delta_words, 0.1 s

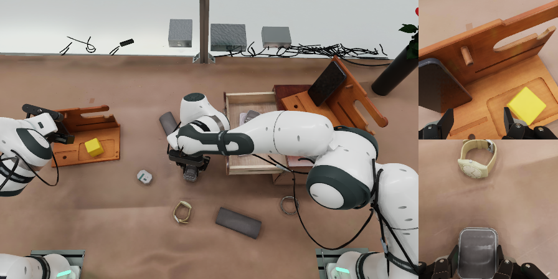R -50 998 354, -6 92 -40, -98 3 22, 52. L -535 891 456, 5 89 45, 97 6 -23, 69. Camera 1021, 2 89 45, 100 -2 0

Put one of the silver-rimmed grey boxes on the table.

R left 6 down 3 away 4 ccw 1 tipleft 2 open 20 L right 42 up 11 near 23 tipnear 1 cw 15 tipleft 1
